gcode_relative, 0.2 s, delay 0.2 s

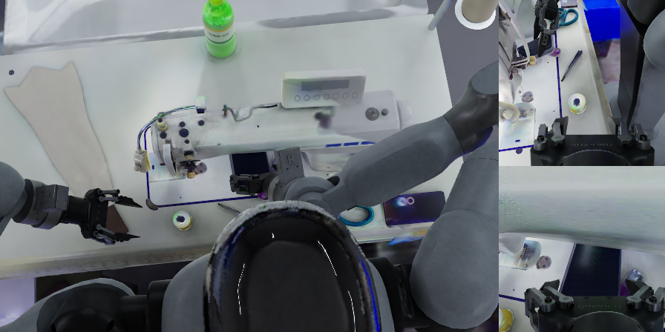R 294 -6 56, 45 28 -85, 19 -96 -22, 93. L 201 231 112, -9 -66 -75, -99 14 0, 58. Camera -5 31 1259, 25 -3 -97, -10 -99 0

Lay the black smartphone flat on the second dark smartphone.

T1 G91 G1 X-9.6 Y-5.6 Z2.7 A1.4 B1.1 C2.7 S53.6
T2 G91 G1 X0.0 Y0.0 Z0.0 A0.0 B0.0 C0.0 S58.4
